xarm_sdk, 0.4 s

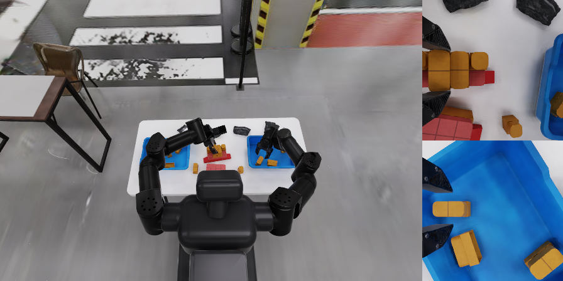R 502 -302 92, 1 0 -100, -51 -86 0, 46. L 533 1 130, 6 -31 -95, -99 -16 -1, 56. Camera -197 2 1437, 52 2 -86, 0 -100 -2
right.set_servo_cartesian([501.5, -302.4, 91.6, -179.8, -0.3, -30.4])
right.set_gripper_position(376)
left.set_servo_cartesian([533.2, 1.3, 130.1, -179.5, -18.5, -80.7])
left.set_gripper_position(456)

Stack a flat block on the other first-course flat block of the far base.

right.set_servo_cartesian([501.6, -302.3, 91.7, -179.9, -0.2, -30.5])
right.set_gripper_position(382)
left.set_servo_cartesian([533.2, 5.8, 121.7, -179.7, -23.8, -80.8])
left.set_gripper_position(120)
